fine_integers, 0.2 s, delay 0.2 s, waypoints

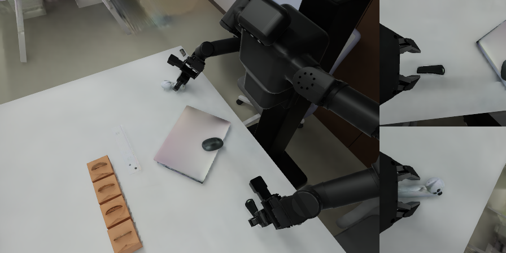R 210 -419 26, 35 -35 -87, -71 -70 -1, 61. L 257 424 90, -1 -21 -98, -100 1 1, 65. Camera 634 575 1100, -27 -53 -81, -89 45 0
20997,-41944,2585,26382,-11106,7084,6149,25667,42353,9029,21042,-21138,2122,6456

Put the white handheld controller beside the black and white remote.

21087,-42138,1908,26408,-11037,7036,137,25905,42347,9220,21054,-21177,2250,6638
